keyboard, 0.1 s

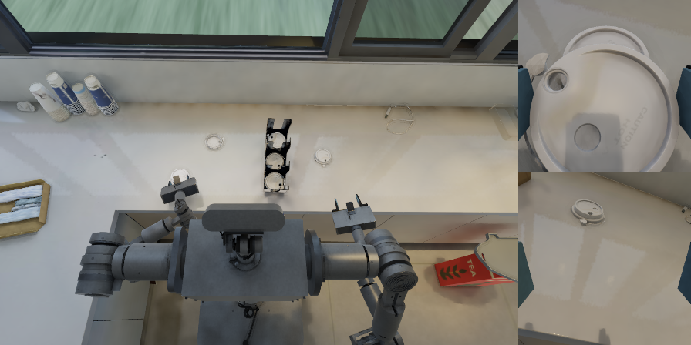R 393 1104 435, 1 39 92, 95 -28 11, 82. L -356 1177 554, -26 67 70, 93 -1 36, 78. Camera 1248, 1 89 46, 100 -1 0

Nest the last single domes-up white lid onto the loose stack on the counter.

L> a2 f1 w6 x11
